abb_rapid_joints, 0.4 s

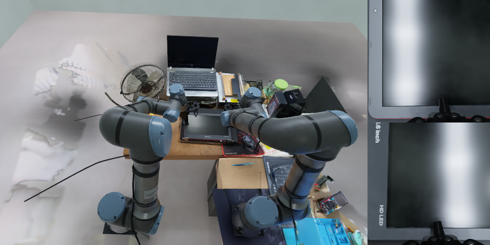R joints -77 -109 -116 -42 102 -77, 533 -262 53, 0 21 -98, 100 0 0, 0. L joints -102 -115 -106 -47 78 78, 538 2 53, 0 -21 -98, -100 1 -1, 0. Camera -173 30 1096, 57 -1 -82, 3 -100 3
T_ROB_R: MoveAbsJ [-76.8,-109.1,-115.8,-42.3,101.5,-76.9], vmax, fine, tool0;
T_ROB_R: g_MoveTo 0.0;
T_ROB_L: MoveAbsJ [-101.7,-114.7,-105.9,-46.8,78.3,78.2], vmax, fine, tool0;
T_ROB_L: g_MoveTo 0.0;

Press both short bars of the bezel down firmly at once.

T_ROB_R: MoveAbsJ [-76.7,-109.3,-115.9,-42.3,101.5,-76.9], vmax, fine, tool0;
T_ROB_L: MoveAbsJ [-101.7,-114.9,-105.9,-46.9,78.3,78.2], vmax, fine, tool0;
